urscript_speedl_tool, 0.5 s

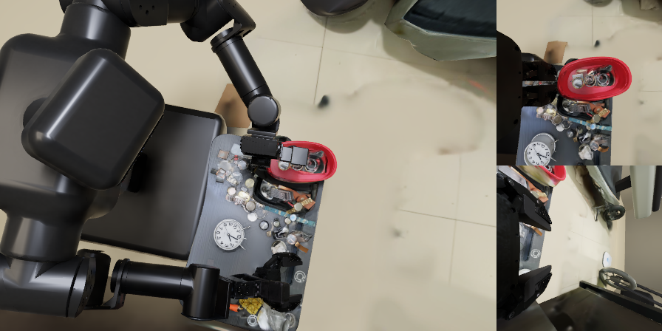R 156 1098 -186, 81 58 -2, -3 1 -100, 82. L 48 1153 180, 10 100 3, -16 4 -99, 9. Camera 1277, -1 99 14, 100 1 0

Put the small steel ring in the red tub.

speedl(in_tool([0.000, 0.000, 0.000, 0.00, 0.00, 0.00]), a=5) # right
rq_move(0) # right
speedl(in_tool([-0.137, 0.007, 0.033, 0.02, -0.08, 0.42]), a=5) # left
rq_move(231) # left
